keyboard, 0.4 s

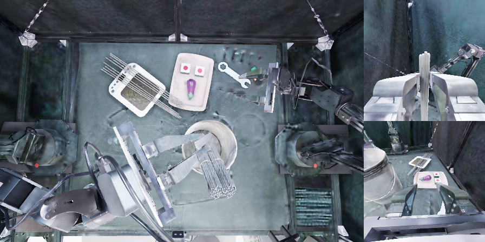R 205 718 197, -93 34 14, 15 -1 99, 52. L 34 353 6, 89 9 44, 45 0 -89, 12. Camera 882, 2 99 12, 100 -2 0

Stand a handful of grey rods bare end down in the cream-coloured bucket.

L> d5 f49 s23 e1 j7 x6
